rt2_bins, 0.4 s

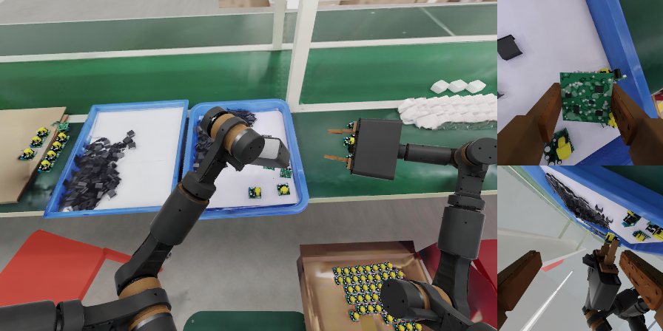R 588 -214 121, 32 92 -22, -82 16 -55, 59. L 558 -56 78, 32 -39 -86, -34 -90 28, 31. Base. Head 0 55. Camera 190 -2 596, 57 0 -82, 0 -100 0

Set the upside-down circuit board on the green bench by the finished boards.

0 128 128 128 128 128 128 46 134 98 147 76 122 108 185 128 128 128 128 128
